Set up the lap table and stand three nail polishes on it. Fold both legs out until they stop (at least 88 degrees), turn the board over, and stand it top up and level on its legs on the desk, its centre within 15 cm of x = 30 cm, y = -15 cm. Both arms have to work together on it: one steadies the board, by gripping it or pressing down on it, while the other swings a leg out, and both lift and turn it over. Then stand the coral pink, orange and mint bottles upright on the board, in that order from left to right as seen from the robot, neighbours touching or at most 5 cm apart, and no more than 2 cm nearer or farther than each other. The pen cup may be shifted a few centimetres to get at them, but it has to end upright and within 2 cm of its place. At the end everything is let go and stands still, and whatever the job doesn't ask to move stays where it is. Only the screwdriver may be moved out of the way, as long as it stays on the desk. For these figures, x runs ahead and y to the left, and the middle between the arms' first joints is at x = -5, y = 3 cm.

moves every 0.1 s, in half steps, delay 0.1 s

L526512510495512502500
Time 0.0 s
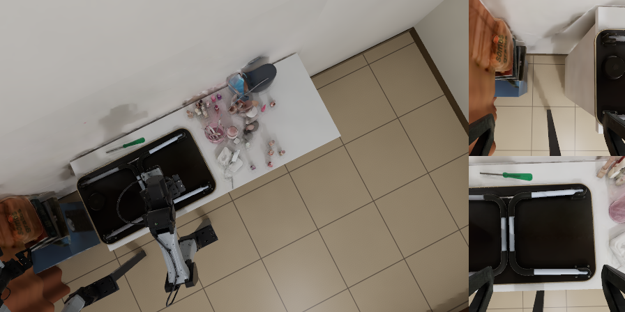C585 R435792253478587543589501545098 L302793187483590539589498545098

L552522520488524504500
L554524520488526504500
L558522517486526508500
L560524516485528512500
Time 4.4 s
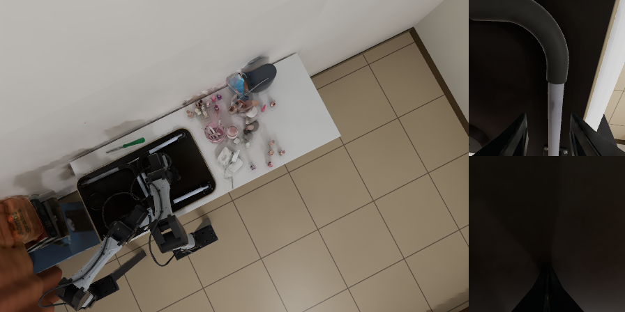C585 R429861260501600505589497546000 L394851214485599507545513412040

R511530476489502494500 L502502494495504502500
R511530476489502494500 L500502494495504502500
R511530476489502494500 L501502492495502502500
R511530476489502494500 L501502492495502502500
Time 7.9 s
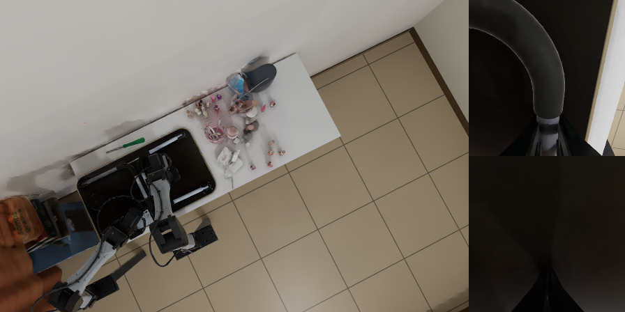C585 R429861260500600506589497546000 L394854213508598516548511413016

R511530476489502494500 L450396473522498457500
R511530476489502494500 L444404468522498459500
R512530474488502493500 L436416466521498461500
R512530474488502493500 L431424462519498460500
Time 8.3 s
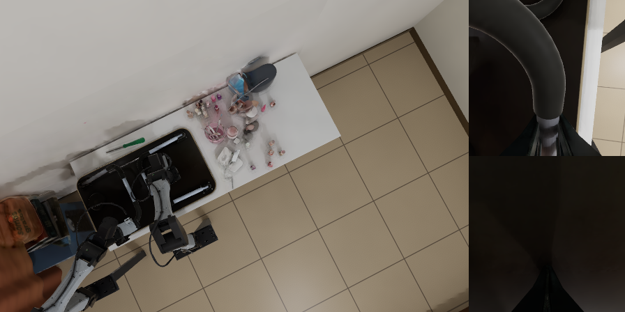C585 R429861260500600506589497546000 L389839210533590529552508415016

R511530476488502493500 L427434460518498462500
R512530474488502493500 L424444457518496462500
R512530474488502493500 L421454455520496463500
R512530474488502493500 L417462454520496463500
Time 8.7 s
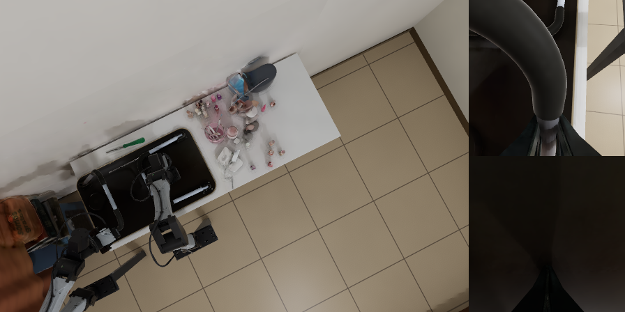C585 R429861260500600506589497546000 L379828206555574539554504416016

R512530474488502493500 L416472452517498466500
R512530474488502493500 L419480453516498470500
R512530474488502493500 L436488461510500478500
R512530474488502493500 L447492465508500484500
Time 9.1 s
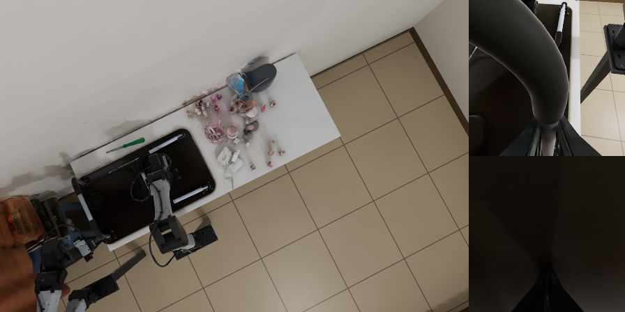C585 R429861260500600506589497546000 L367823200568557546556500417016

R512530474488502493500 L454494470509500488500
R512530474488502493500 L459494472509498488500
R512530474488502493500 L466494477508500490500
R512530474488502493500 L479494482507500494500
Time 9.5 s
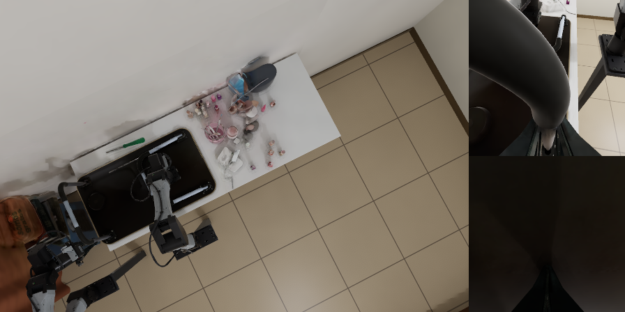C585 R429861260500600506589497546000 L361822196572550548557497418016

R512530474488502493500 L482494485508502496500
R512530474488502493500 L484492486508500496500
R512530474488502493500 L481492487508500495500
R512530474488502493500 L481490487508500495500
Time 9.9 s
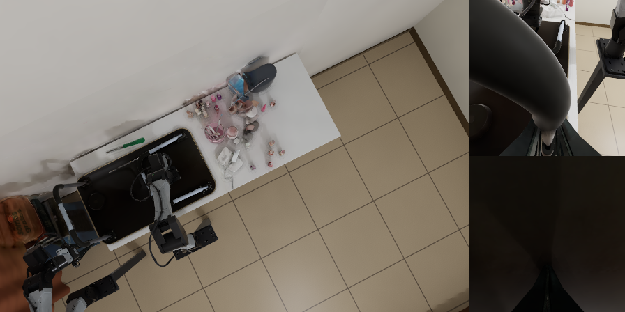C585 R429861260500600506589497546000 L358823195574546549557496418016

R514530475488502493500 L482490485508500495500
R514530475488502491500 L482490485508500496500
R514530475488502491500 L487490489506500500500
R514530473488500491500 L494490493
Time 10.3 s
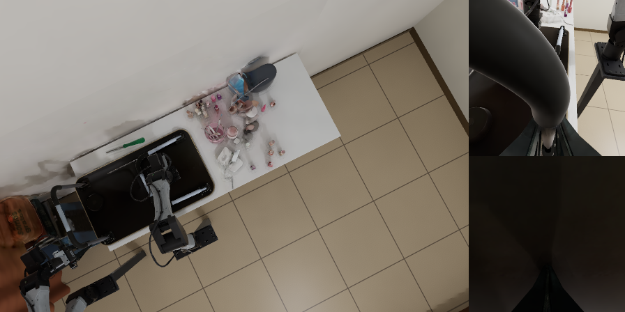C585 R429861261499600507589498546000 L356823194576542549556496417016

R516530474488502491500 L494490493
R516530474488502491500 L494490493
R516530474488502491500 L494490493
R516530474488502491500 L494490493
R516530474488502491500 L494490493
R516530474488502491500 L494490493
R516530474488502491500 L494490493
R516530474488502491500 L494490493
R516530474488502491500 L494490493
R516530474488502491500 L494490493
R518530475488502491500 L494490493
R516530474488502491500 L497494497503498503524
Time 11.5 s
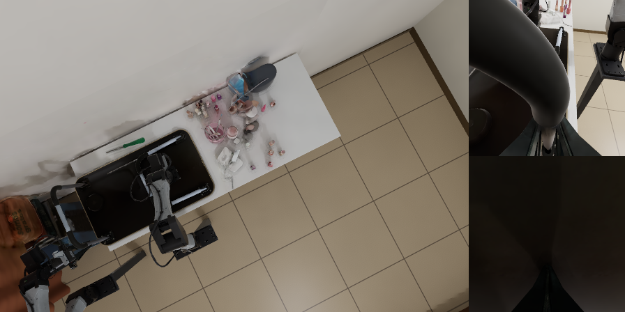C585 R429861261499600507589498546000 L356823194576541549556496417016

R516530474488502491500 L499500502503498503524
R516530474488502491500 L486488491498498510515
R516530474488502491500 L472476479496498518500
R518530475488502491500 L459468472489498524500
